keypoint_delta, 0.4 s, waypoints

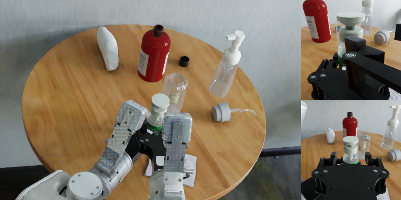R 103 609 498, -1 19 98, 100 0 1, 57. L 98 671 556, 51 19 84, 86 0 -52, 44. Camera 717, 10 73 68, 99 -13 0

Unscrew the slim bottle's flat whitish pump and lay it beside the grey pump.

R500511554500500500500500500 L500500500463500523539500477
